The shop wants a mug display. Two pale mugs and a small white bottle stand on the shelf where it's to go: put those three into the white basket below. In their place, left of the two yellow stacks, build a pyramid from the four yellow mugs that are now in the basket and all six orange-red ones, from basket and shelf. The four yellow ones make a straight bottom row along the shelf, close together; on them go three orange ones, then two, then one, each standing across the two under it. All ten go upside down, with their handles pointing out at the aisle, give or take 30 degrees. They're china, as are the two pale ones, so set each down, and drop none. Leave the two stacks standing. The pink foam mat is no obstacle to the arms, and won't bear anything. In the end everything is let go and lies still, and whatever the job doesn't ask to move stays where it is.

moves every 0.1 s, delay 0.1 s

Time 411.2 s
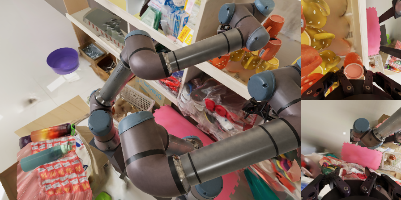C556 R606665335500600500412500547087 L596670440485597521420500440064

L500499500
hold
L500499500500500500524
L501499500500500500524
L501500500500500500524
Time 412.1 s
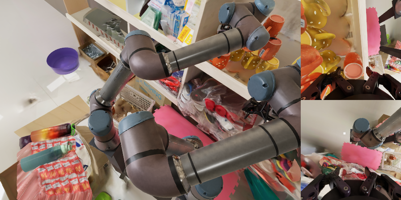C556 R606665335500600500412500547087 L596669440485597521420500440088

hold
hold
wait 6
L498498504501508500500
L497497509503515500500
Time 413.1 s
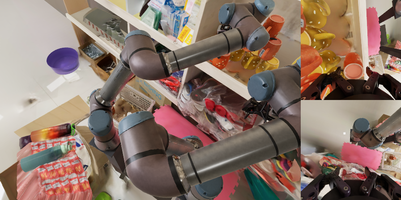C556 R606665335500600500412500547087 L596670440485597521420500440088

L496496512504523500500
L496496514505527499500
L497496513505530498500
L499497513505531497500
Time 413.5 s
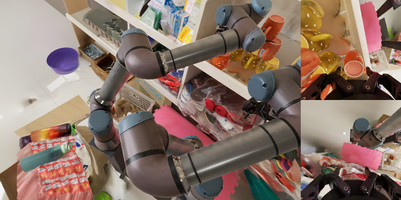C556 R606665335500600500412500547087 L595669442488596525413502451088

L501497511505532496500
L502498510505532495500
L503498508505531494500
L504499507506531493500
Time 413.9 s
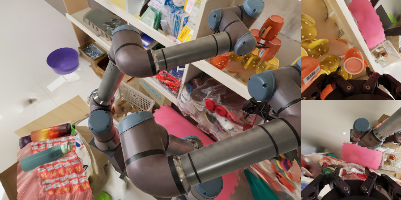C556 R606665335500600500412500547087 L595669445499595531402506479088

L506499505506531492500
L507499504506531491500
L508499502506531491500
L508499501506530490500
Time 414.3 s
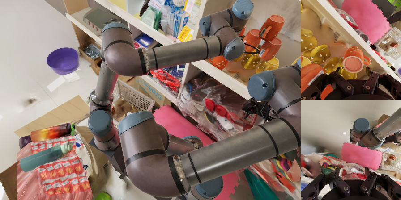C556 R606665335500600500412500547087 L597669446514593534401513505088

L509498499507530489500
L509498498507530488500
L509497497508529488500
L509497497508529487500
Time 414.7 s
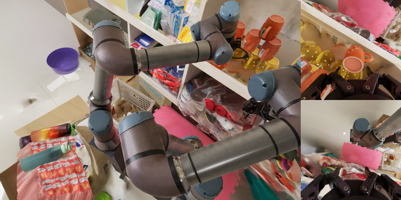C556 R606665335500600500412500547087 L599668446531589533407520531088

L508496496509528487500
L508496496510528487500
L507495495511528487500
L506495494512528486500
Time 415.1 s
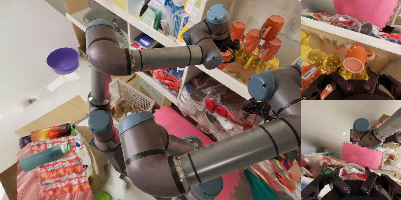C556 R606665335500600500412500547087 L601668445547583530420526553088

L505495493512527486500
L504495493513527486500
L503495492514526486500
L502495492514526486500
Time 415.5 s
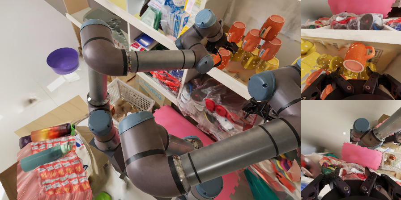C556 R606665335500600500412500547087 L603667444563574525438528573088

L500496492515525486500
L499496492516525486500
L498498492516524487500
L497499493516522488500
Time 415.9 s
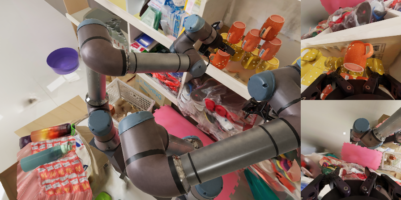C556 R606665335500600500412500547087 L603666442575563519458524587088

L497500494513518490500
L497503495512516492500
L497504496510513493500
L497504497509512494500
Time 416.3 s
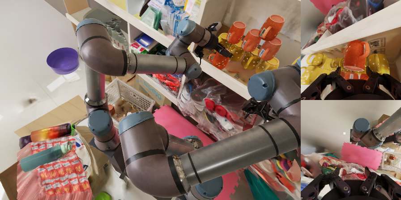C556 R606665335500600500412500547087 L603665440583554513475516595088

L497504497508510494500
L498504497507509495500
L498504498506508496500
L498505498506507497500
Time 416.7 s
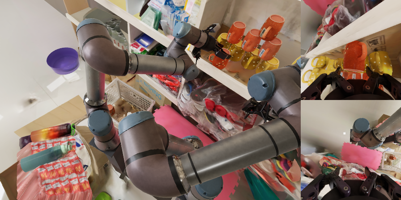C556 R606665335500600500412500547087 L602666439587549509484510598088

L498505499505506497500
L498505499505506497500
L498505499504506497500
L498505499504505497500
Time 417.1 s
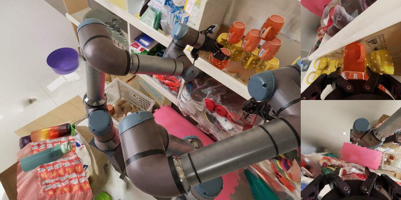C556 R606665335500600500412500547087 L602667439589546506490506599088

L498505499504505497500
L498505499504505497500
L498505499504505498500
L499504499503504498500
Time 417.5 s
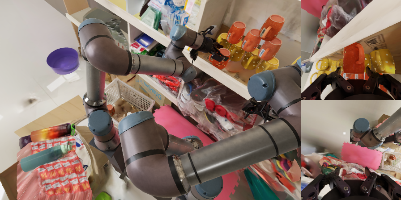C556 R606665335500600500412500547087 L601667439590544504494503600088

L499503499502503499500
L500502500
hold
hold
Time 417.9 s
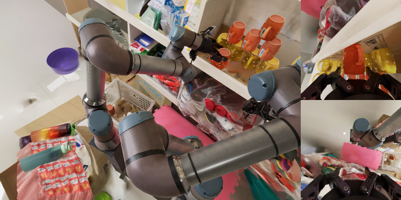C556 R606665335500600500412500547087 L601668438591542502497501600088

hold
hold
hold
hold
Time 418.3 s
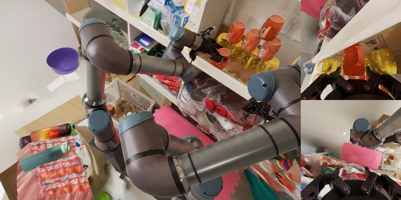C556 R606665335500600500412500547087 L601668438591542502498500600088

hold
L500499500500500500460
L500500500500500500460
L500500500500500500460
hold
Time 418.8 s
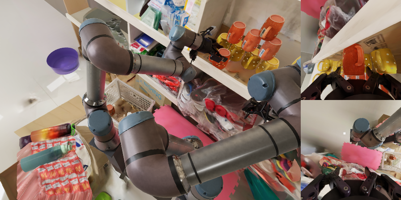C556 R606665335500600500412500547087 L601668439591542502498500600082

L500500500500500500460
L500500500500500500460
L500500500500500500460
L500500500500500500460
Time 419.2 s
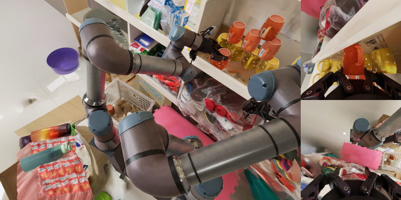C556 R606665335500600500412500547087 L601668439591542502498500600065

L500500500
hold
hold
L500500500
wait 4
L501489499500498501490
L502477498499497501490
L504461497497492502490
L506446496495488502490
L508434498492483503490
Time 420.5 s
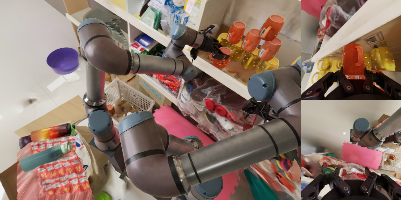C556 R606665335500600500412500547087 L601664438590544504495502600065

L510427500490479503490
L514420506489475501490
L517416512489473499490
L522417519492471496490
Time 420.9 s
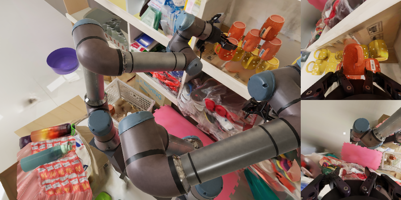C556 R606665335500600500412500547087 L604648439587547515478509597065

L525419525495470492490
L520439520497477493490
L514460515499484495490
L508477508499491497490
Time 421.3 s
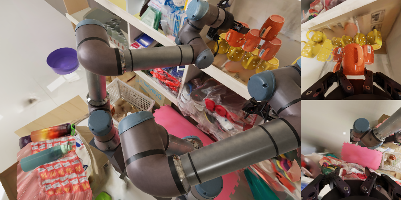C556 R606665335500600500412500547087 L610630444584544533457515589065

L504488504500496498490
L502494502
L501497500
hold
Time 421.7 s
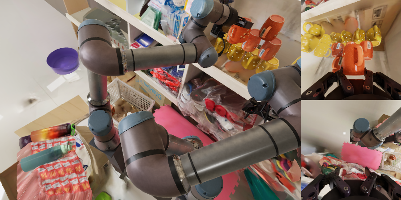C556 R606665335500600500412500547087 L611626446582543537452516586065

hold
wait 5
L501493505501496497490
L501475514504486489490
L499457522506477480490
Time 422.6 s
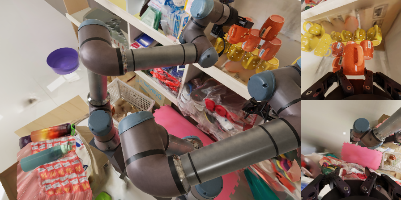C556 R606665335500600500412500547087 L611625445583542537453516587065

L497453522506475478490
L496461517505480481490
L496474511503487487490
L497485506501493493490
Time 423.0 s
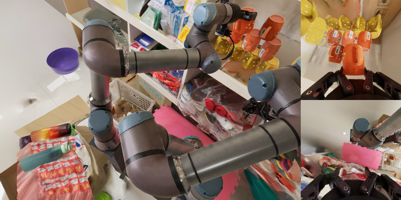C556 R606665335500600500412500547087 L611615450580526554440520578065

L498493503500497496490
L499496501
L500498501
hold
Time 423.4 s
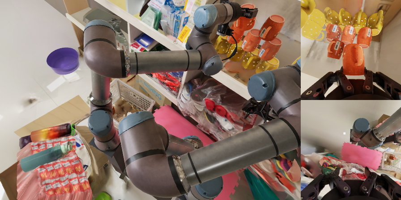C556 R606665335500600500412500547087 L610613451578522558438523575065

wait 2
L504502502500499503490
L515506507501497508490
L528513513501495515490
L539519518502494521490
